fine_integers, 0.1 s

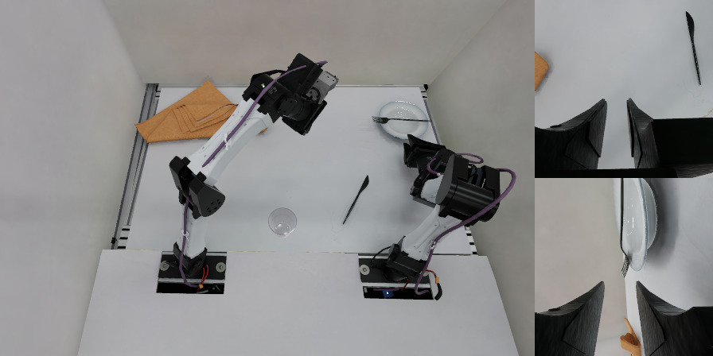R 416 -406 80, 96 -14 -26, -26 4 -97, 35. L 335 -26 269, 44 -44 -78, -70 -71 0, 26. Camera -173 49 929, 46 3 -89, 2 -100 -2
41632,-40555,8010,-13120,15232,-11699,3500,33480,-2576,26905,25421,-10369,8894,2555

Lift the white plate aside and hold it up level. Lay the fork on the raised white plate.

41220,-40503,7089,-13343,15738,-11344,3528,33472,-2568,26929,25418,-10367,8900,2696
